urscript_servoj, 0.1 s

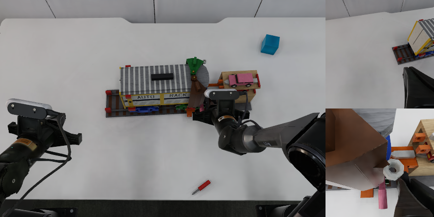R joints 39 108 -32 55 -35 -22, 335 -162 77, 71 3 -71, 2 -100 -2, 13. L joints -9 46 -21 -7 18 8, 244 259 233, 75 -15 -65, -19 -98 1, 0. Camera 11 5 845, 38 0 -92, -2 -100 -1
servoj([0.6739, 1.8925, -0.5553, 0.9562, -0.6029, -0.3826]) # right
rq_move(221) # right
servoj([-0.1593, 0.8087, -0.3580, -0.1294, 0.3214, 0.1461]) # left
rq_move(255) # left

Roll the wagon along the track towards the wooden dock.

servoj([0.6816, 1.8828, -0.5495, 0.9693, -0.6013, -0.3924]) # right
rq_move(255) # right
